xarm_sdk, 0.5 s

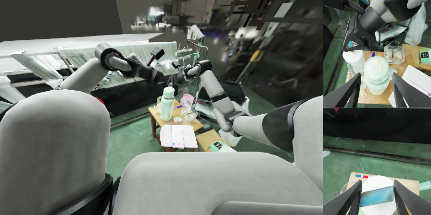R 639 -18 223, 51 58 -64, 64 -75 -18, 43. L 487 45 329, 45 -70 -56, -84 -54 0, 44. Base. Camera 63 57 556, 70 -2 -71, -1 -100 2
right.set_servo_cartesian([638.9, -18.1, 223.3, -164.2, -48.6, 28.3])
right.set_gripper_position(406)
left.set_servo_cartesian([486.8, 44.7, 328.9, -179.9, -56.2, -57.2])
left.set_gripper_position(413)
base.move(0.0, 0.0, 0.0)

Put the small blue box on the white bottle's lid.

right.set_servo_cartesian([631.1, -4.9, 211.0, -162.9, -48.5, 28.3])
right.set_gripper_position(359)
left.set_servo_cartesian([486.8, 44.6, 329.1, -179.9, -56.3, -57.2])
left.set_gripper_position(424)
